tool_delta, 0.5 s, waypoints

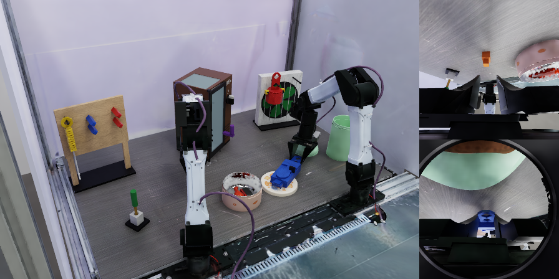R 343 824 1191, -14 96 -23, 84 0 -55, 38. L -54 762 1016, 0 99 -15, 100 1 4, 38. Camera 853, 0 52 85, 100 0 0

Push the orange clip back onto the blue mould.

R500499500500499500462 L500492506497494494499
